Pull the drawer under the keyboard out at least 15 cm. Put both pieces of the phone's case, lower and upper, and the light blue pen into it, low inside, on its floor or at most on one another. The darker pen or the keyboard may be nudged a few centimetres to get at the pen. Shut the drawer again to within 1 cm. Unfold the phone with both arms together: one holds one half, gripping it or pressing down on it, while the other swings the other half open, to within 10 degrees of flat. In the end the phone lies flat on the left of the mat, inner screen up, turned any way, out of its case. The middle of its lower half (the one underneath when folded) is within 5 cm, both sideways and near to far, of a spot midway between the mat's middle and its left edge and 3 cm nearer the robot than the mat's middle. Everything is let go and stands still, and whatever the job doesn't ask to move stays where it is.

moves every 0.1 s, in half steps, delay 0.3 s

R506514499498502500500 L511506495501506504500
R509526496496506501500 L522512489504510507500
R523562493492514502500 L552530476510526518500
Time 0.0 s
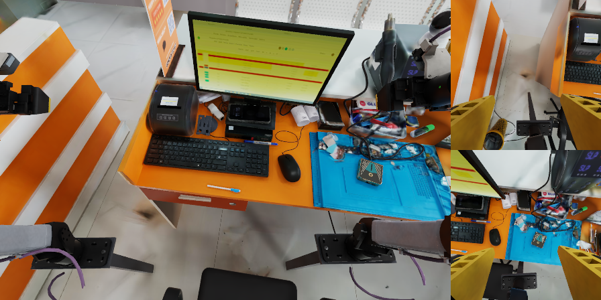C559 R604600342501588548600498501093 L382601339499589545600500502093

R535584490494522501500 L576536462521540528500
R550604487494532501500 L594540454535554537500
R559608491496536501500 L597540458548560538500
R565610496498538498500 L597540468555562535500
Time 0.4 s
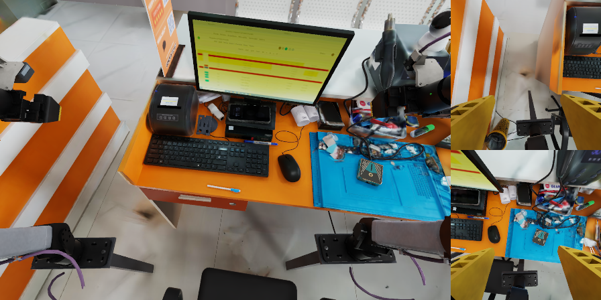C559 R606611340500592540600500499093 L391609334502590544599503489093

R567612499497538497500 L595538477558562530500
R566614500497538497500 L595534483560560521500
R566614504495538497500 L597530484561558515500
R561610507489534498500 L603530483558556510500
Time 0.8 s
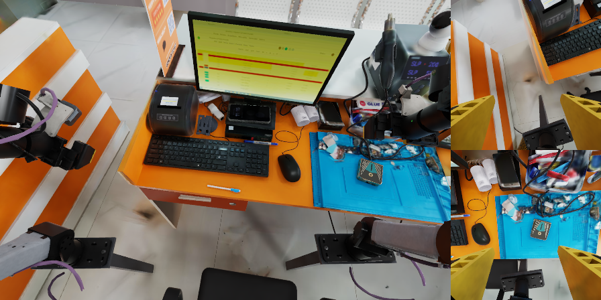C559 R613634335503596528598502481093 L410620322510581558585524453093

R555604506487530499500 L610528479555554506500
R543590507486522501500 L618530478551548509500
R532582505482516504500 L621532473548544512500
R522560505484512504500 L621532475547536516500
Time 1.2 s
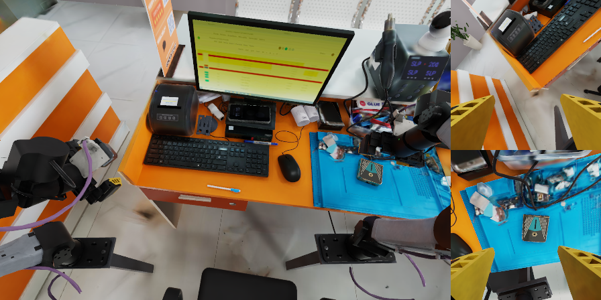C559 R620654333505598519594502466093 L428632314530568566558542430093

R515544503488508503500 L620536477546528520500
R512520499494506499500 L608538486544516523500
R512508497497506497500 L601536492544510521500
R511504495497506497500 L586536501543502517460
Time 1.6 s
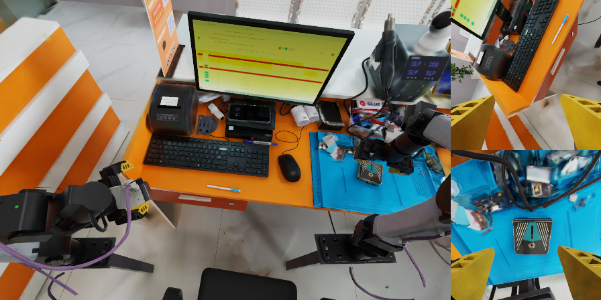C559 R622665334502600510592502462093 L448644305541563566527560425093

R509502494496506499500 L583530504544500513460
R508504492496506499500 L580530511545496510460
R508504492496506499500 L583530512544494506478
R506502492496504499500 L578536519544490504489
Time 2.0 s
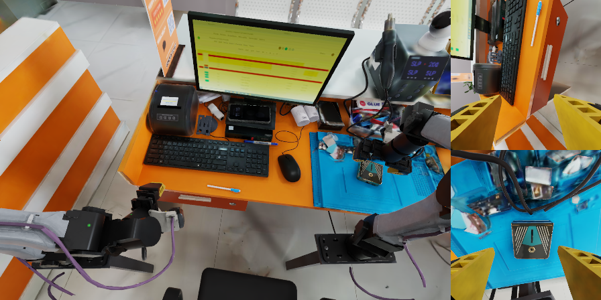C559 R623666335503599510592502462093 L460660301532561572505575434054

R505502495 L571544523544488504500
R501500496 L561550527544488502500
L557554526543486501500
L550544524540488497500
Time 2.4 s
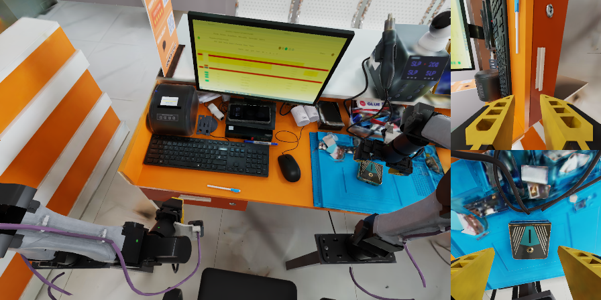C559 R624666334503600509592500460093 L469673302524552582494585448033

L546534520538488494500
L535514517531490491500
L525502513527492492500
L516488509521494493500
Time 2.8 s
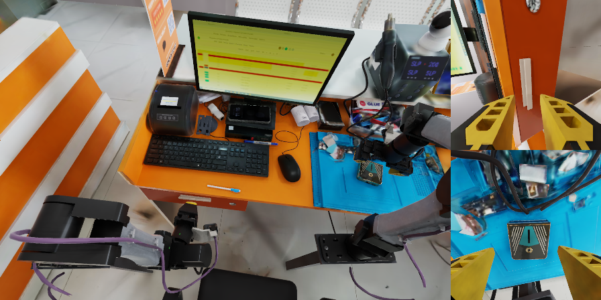C559 R624667334504600509592500460093 L476687305519540590491592461033

L508484506518494496500
L505482505514494497500
L503486505512496499500
L501488504512496499500
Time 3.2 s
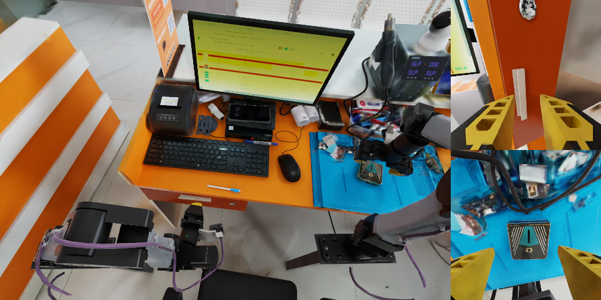C559 R624667334504600509592500460093 L478689307518534592495594466033

L501488504512496499500
L500492502510496500500
L500494502506498501500
L500496500
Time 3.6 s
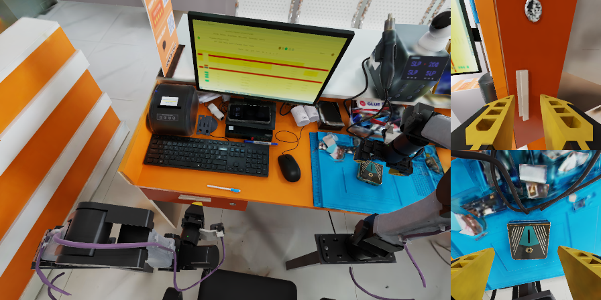C559 R624667334504600509592500460093 L479688307518532593496595468033

hold
hold
hold
hold
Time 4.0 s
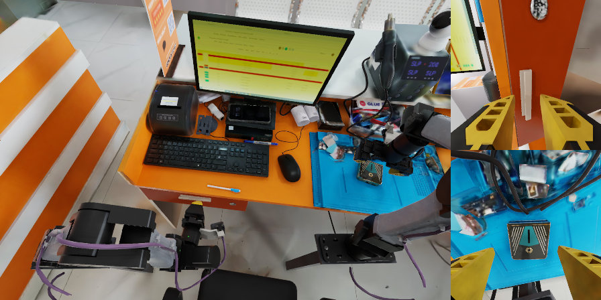C559 R624666334504600509592500460093 L479687307516528595497596472033

hold
R502508491497500503500 L495506507499498504500
R505518485493500504500 L491512514499496506500
R503530485487500507500 L491516525499492506500
R497542486481498508500 L493516534499490504500
R496542491481496508500 L496512538500488502500
R496534493485496507500 L496510536500488500500
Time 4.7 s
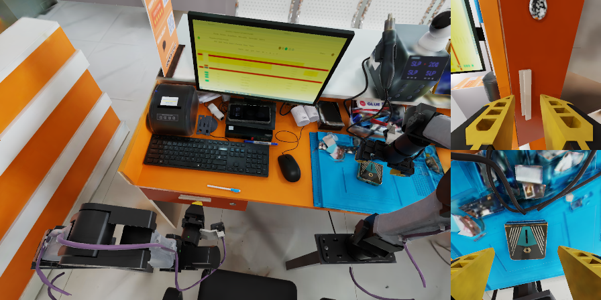C559 R625667333503600507591500458093 L479688307516528595495596472033

R497520495491496504500 L499506523500492500500
R497512495495496503500 L499502513
R497508495 L496500509
R497506495 L495502507
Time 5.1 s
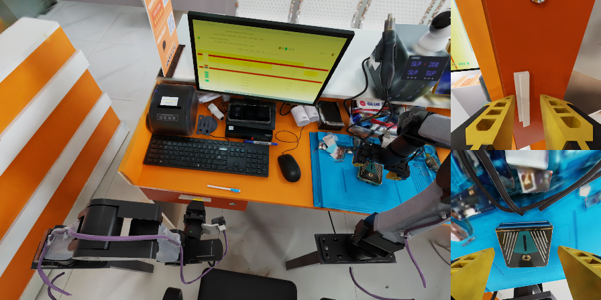C559 R625673332499600500591501458093 L479690312511528595496596472033

R497506495 L495502507
R497506495 L494502508
R497506495 L494502508
R497504497 L493502506
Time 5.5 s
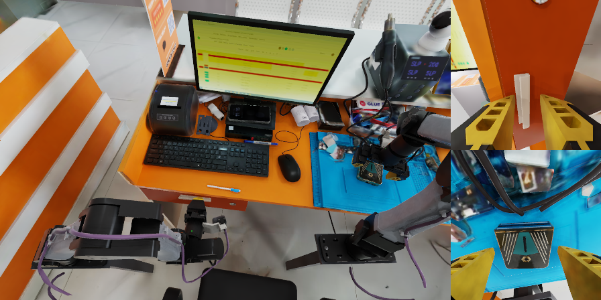C559 R625673332499600499591501458093 L479690312511528595497596472033

R497502497 L494502501
hold
hold
hold
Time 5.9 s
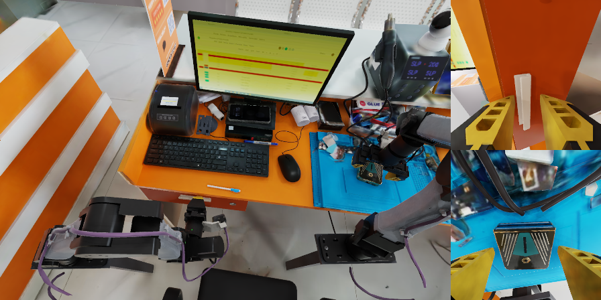C559 R625674332499600498591501459093 L479690313510528595497596472033

hold
hold
R500500500500500500469 L502500500500500500467
R500500500500500500469 L502500500500500500467
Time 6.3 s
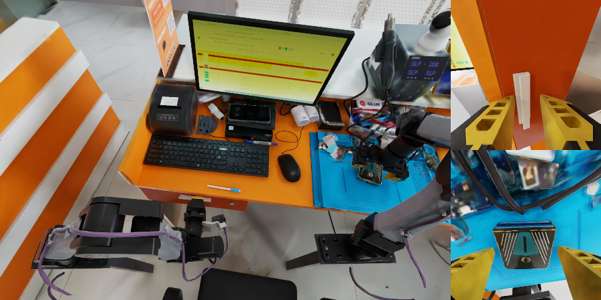C559 R625674332498600498591501459093 L478690313509528595496596472033

R500500500500500500485 L502504500498502500489
R500500500500500500489 L502506498496502499489
R500500500500500500489 L502506498496502501489
R500500500500500500489 L502506498
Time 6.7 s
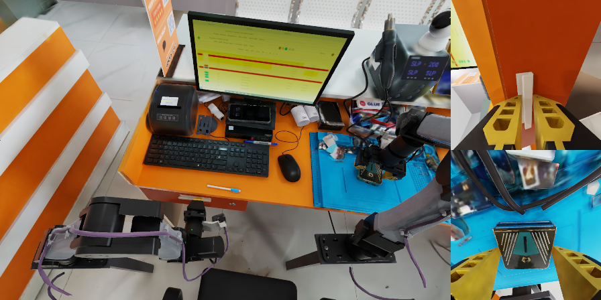C559 R625674332498600498591501459074 L478689313509527596497596473012

R500492500503500497490 L499506494
R500482500507500496490 L498506490
R500466502515500493490 L495506477496498501490
R500448502520500489490 L491504467
R500416500535500482490 L486504446
R497396497544500478490 L484504428
R453410490545484480490 L483504414498504500490
R411432489541468483490 L481502406498506500490
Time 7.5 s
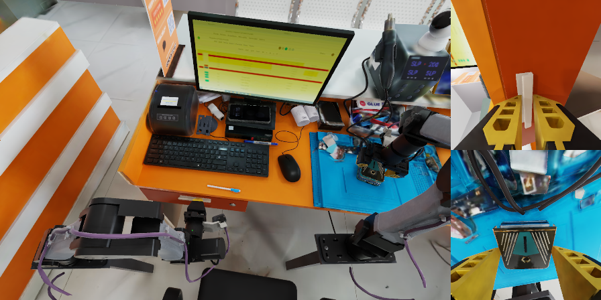C559 R626667333503600507591500459074 L478689311506527596497596473012

R365472485530446489490 L480502400498508500490
R344494488523432493490 L481502396498508500490
R341504487518426498490 L481502396496508501490
R342506488516424498490 L481502396496508501490
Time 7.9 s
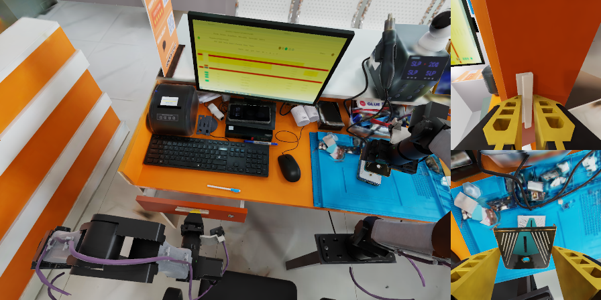C559 R614654331510595529596499473074 L476689299508527596497596473012

R344506488513422501490 L481502396496506501490
R342506488509422502490 L481502396497506503490
R342504490504426501490 L482502400497506503490
R339504493500428500490 L482502402498506502490
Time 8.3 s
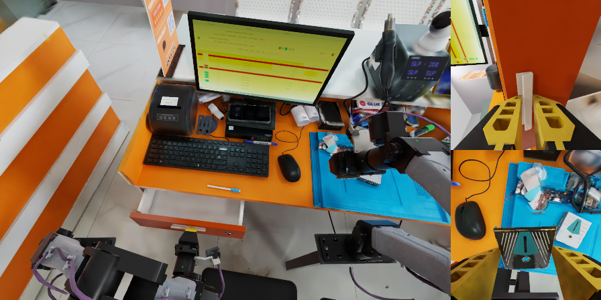C559 R587655327495594534598498518074 L474689285512527596497596473012

R334498502502434500490 L486502421
R328484512507438505490 L488502439
R325482513510444508490 L492502463
R324486509510450508490 L495502479
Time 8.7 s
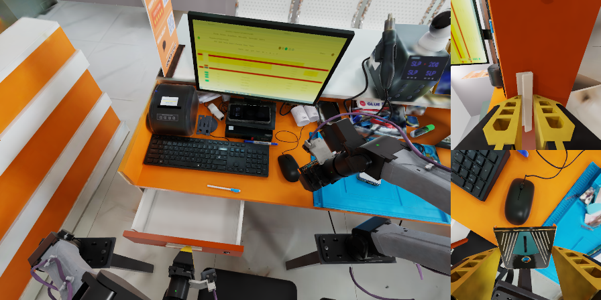C559 R563659321486597521581499558074 L472689271515528595497596473012

R324490490510452510490 L497502486
R324492474511452512490 L495502489
R337494449509452514490 L497502488
R345496432509452514490 L495502489
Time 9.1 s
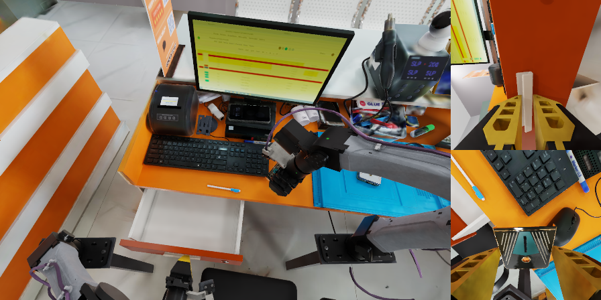C559 R537659319484598513559499580074 L472689268515528595497596473012

R357500413507452515490 L496502491
R365500401507454515490 L497502495
R383500409506460517490 L497502497
R397498423506468517490 L497502497
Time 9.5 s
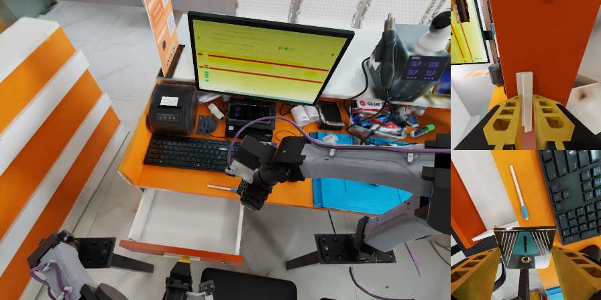C559 R515661307481598508535499594074 L472689267515528595497596473012

R419494449504478518490
R433492466504486516490
R449490481504492516490
R459490489504494516490
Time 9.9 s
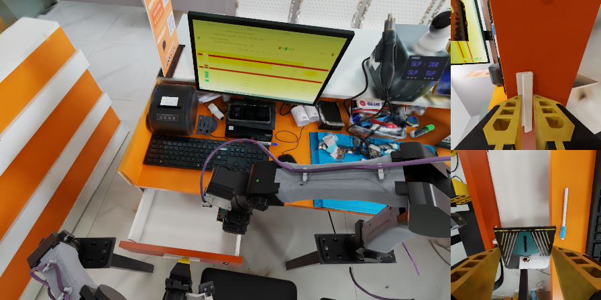C559 R503663292479598504516499599074 L472689266515528595497596473012

R466490493504496516490
R466490495503496514490
R466490495503496514490
R466490495503496514490
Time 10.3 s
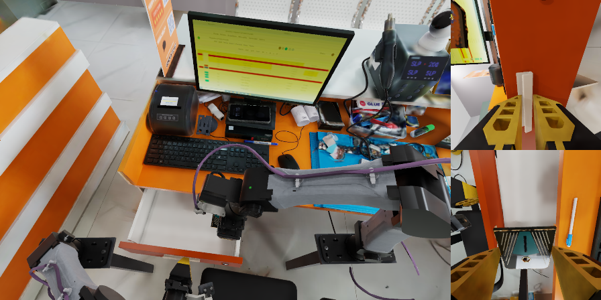C559 R501663291478597504514499599074 L471689266516528595497596473012

R469492497503498514490
R475494497502498510490
R484496502502500508490
R492498502
hold
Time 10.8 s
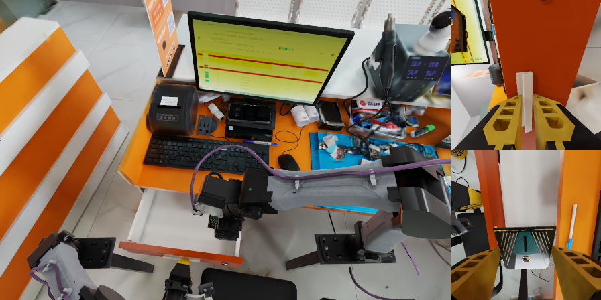C559 R497662290473596505513499599074 L471689266516528595497596473012

hold
R506502499
R506502499
R506502499
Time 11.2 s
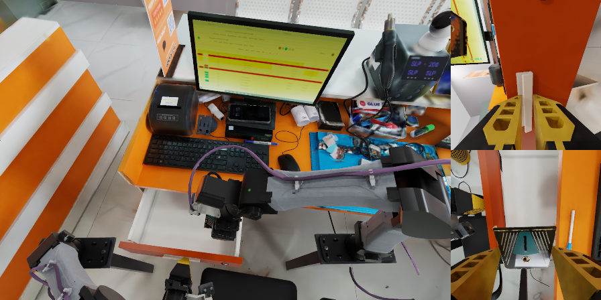C559 R496662290471596505513498599074 L471689266516528595497596473012

R506502499
R506502499
R506502499
R506502499
R504502501
R506518501499500494490
R504532501498500492490
R506574501496500484490
R509614502495500477490
R511640502496500472490
R511644502496500472490
R505628505495500477490
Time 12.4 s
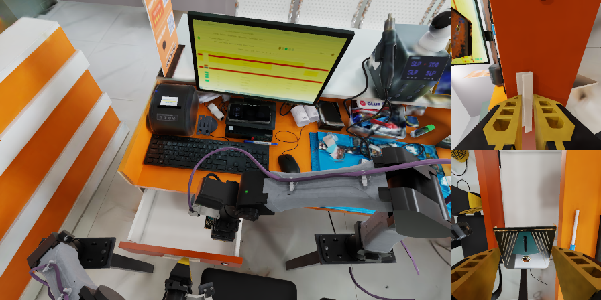C559 R496667290474597504512499599074 L471689266516528595497596473012

R499618506495500479490
R493596506496500482490
R483578508497500488490
R483556508498500492490
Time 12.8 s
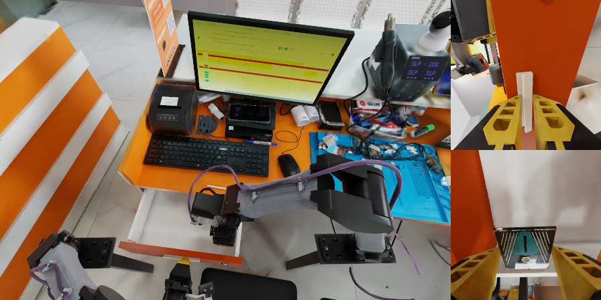C559 R500692289493600501512500599074 L471689266516528595497596473012

R489544507498500492490
R495536505498500492490
R497534505498500492490
R501524504499500494490
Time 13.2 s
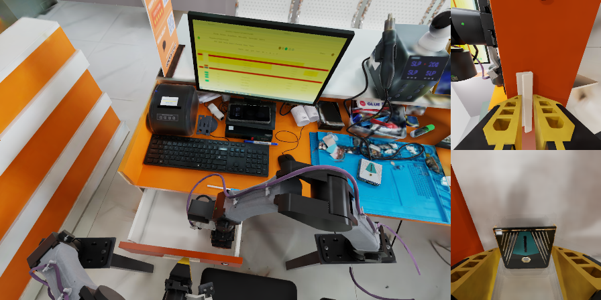C559 R498703290498600500512500599074 L471689266516528595497596473012

R501518504
R501510504
R503510503
R503510503499500494514
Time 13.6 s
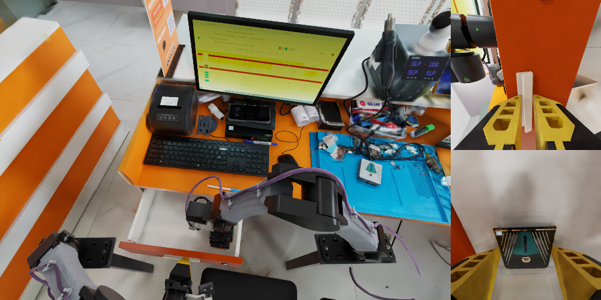C559 R498706290499600500512500599074 L471689266516528595497596473012

R503508503499500494513
R505508503499500494510
R511504502499500494500
R512502499499500494500
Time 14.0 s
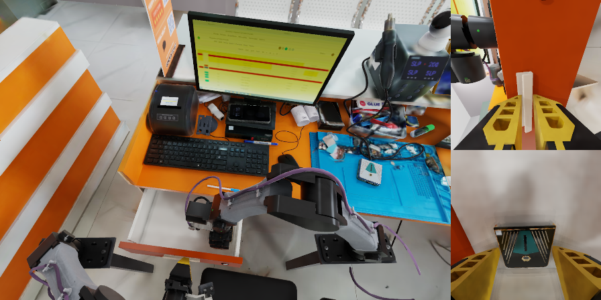C559 R496707290499600500512500599086 L471689266516528595497596473012

R512502499499500494500
R510486498500500498500
R508468498500500502500
R504426499503500512500
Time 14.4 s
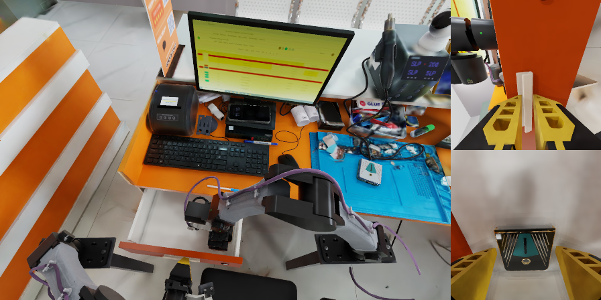C559 R497707290500600500512500599087 L471689266516528595497596473012

R502386500505500521500
R494336501507500533500
R482308504507500541500
R486304511509500539500
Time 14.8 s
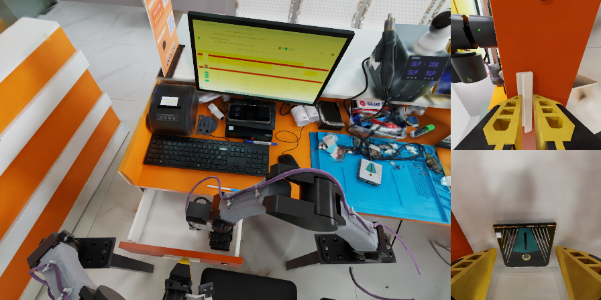C559 R500704289500600500512500599087 L471689266516528595497596473012

R498316517507500533500
R514358560505504515460
R521390604506508501460
R519428641504510491467
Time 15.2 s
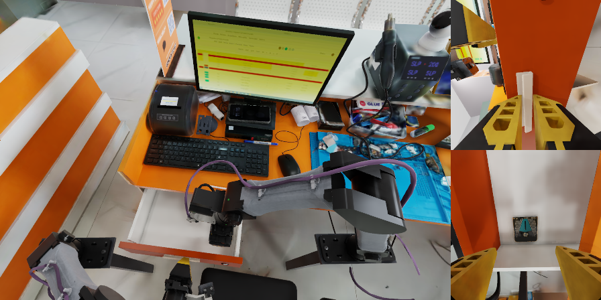C559 R495674290479598504511499599087 L471689266516528595497596473012

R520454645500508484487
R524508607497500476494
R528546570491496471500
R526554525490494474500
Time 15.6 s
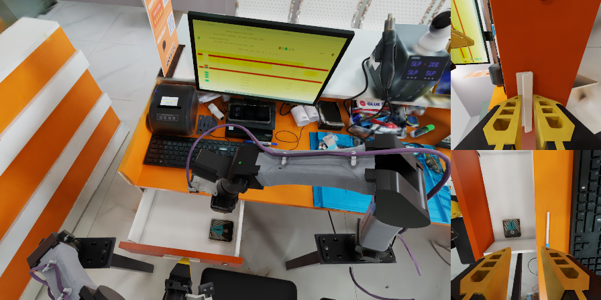C559 R495659311478597508519496598035 L471689266516528595497596473012

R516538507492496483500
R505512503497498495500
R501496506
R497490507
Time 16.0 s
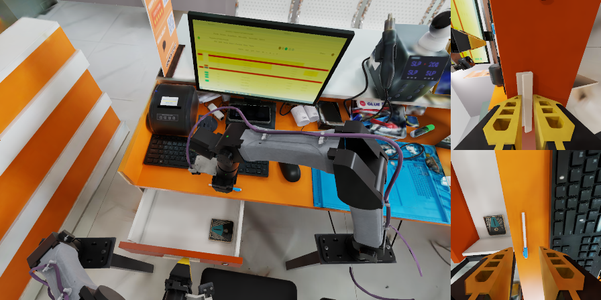C559 R499668319493600503517498598035 L471689266516528595497596473012

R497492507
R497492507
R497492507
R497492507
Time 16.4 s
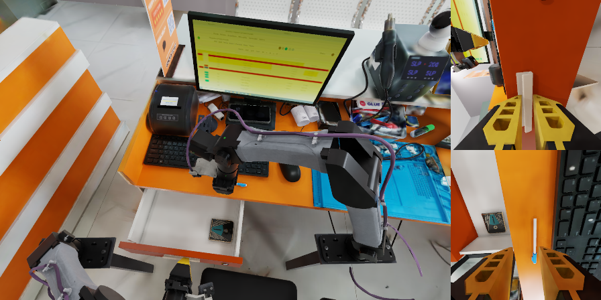C559 R499669319494600503517498599035 L471689266516528595497596473012

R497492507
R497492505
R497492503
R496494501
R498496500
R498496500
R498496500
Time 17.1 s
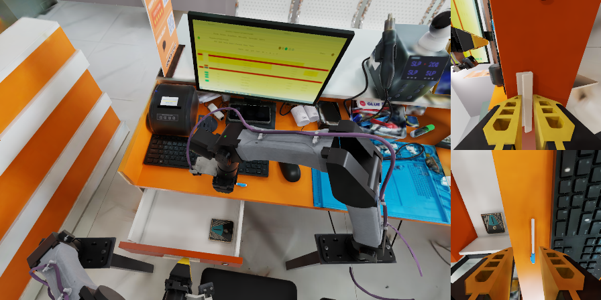C559 R499668320494600503517498598035 L471689266516528595497596473012

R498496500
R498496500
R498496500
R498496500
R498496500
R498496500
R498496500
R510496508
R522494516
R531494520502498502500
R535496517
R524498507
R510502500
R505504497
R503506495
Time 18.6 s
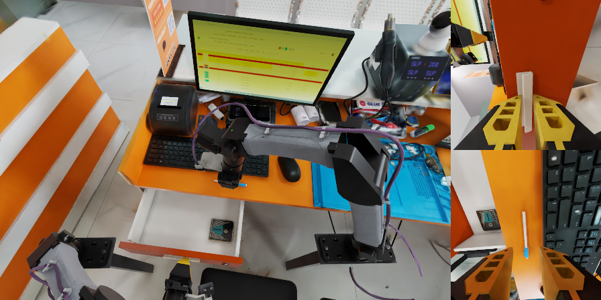C559 R504667323494600503518498598035 L471689266516528595497596473012

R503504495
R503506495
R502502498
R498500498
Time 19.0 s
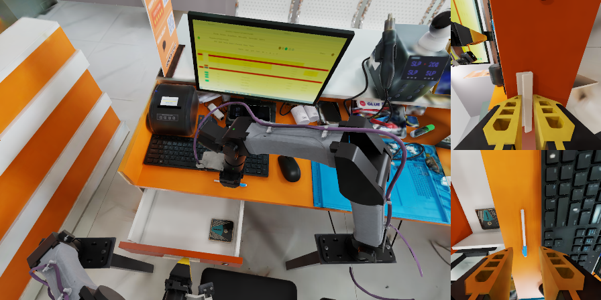C559 R504667323494600503517498599035 L471689266516528595497596473012

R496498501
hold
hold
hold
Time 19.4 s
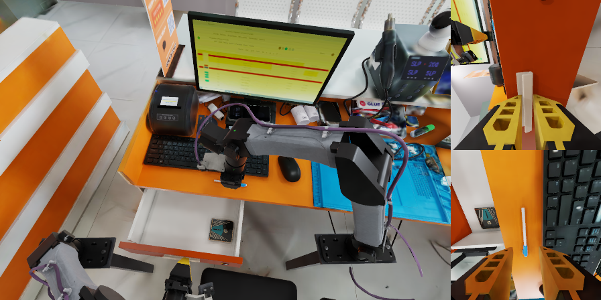C559 R505668323494600503517498599035 L471689266516528595497596473012

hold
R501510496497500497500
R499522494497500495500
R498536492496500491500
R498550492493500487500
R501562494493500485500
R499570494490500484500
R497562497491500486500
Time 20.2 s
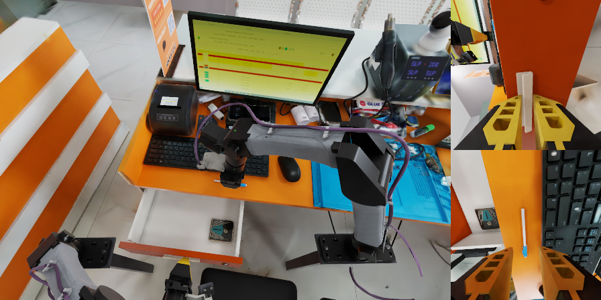C559 R504668323494600504517498599035 L471689266516528595497596473012

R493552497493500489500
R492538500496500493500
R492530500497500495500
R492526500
